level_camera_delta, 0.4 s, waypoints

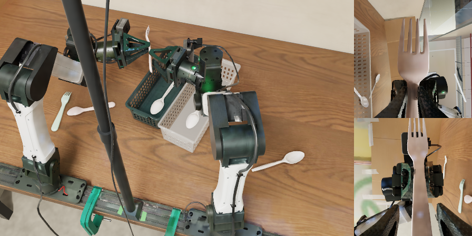R -63 737 675, -87 1 49, 6 100 8, 41. L -86 739 717, 100 -6 8, -6 -100 -8, 13. Camera 977, 0 84 54, 100 0 0

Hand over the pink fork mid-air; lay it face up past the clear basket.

R500502500499500500459 L500498500500500500487
